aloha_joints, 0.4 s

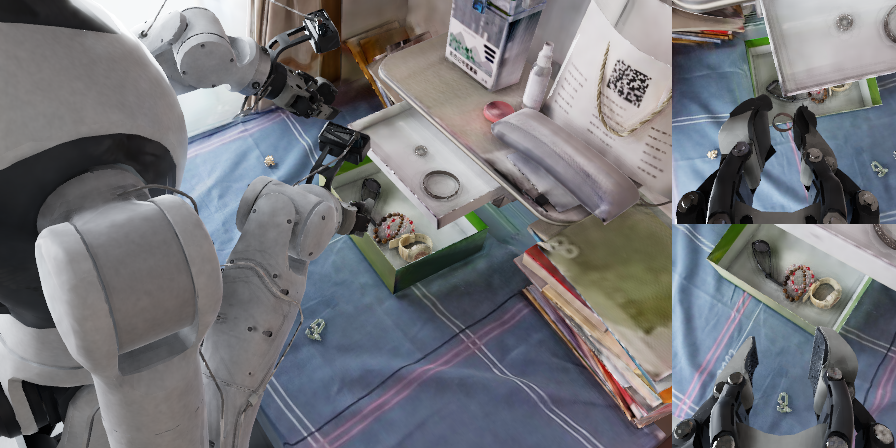R joints -93 -72 63 -137 -82 6 71, 351 -66 207, 65 37 -66, 49 -87 0, 47. L joints 65 -65 -50 -133 81 37 -82, 413 87 278, 75 -19 -64, -24 -97 0, 17. Camera -24 -572 920, 37 53 -77, 83 -56 1
[1.142, -1.127, -0.872, -2.325, 1.418, 0.644, -1.427, 0.14, -1.618, -1.257, 1.102, -2.394, -1.439, 0.106, 1.246, 0.39]

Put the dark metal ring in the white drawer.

[1.008, -1.297, -0.776, -2.129, 1.458, 0.638, -1.411, 0.00, -1.825, -1.155, 1.134, -2.398, -1.442, 0.108, 1.080, 0.39]
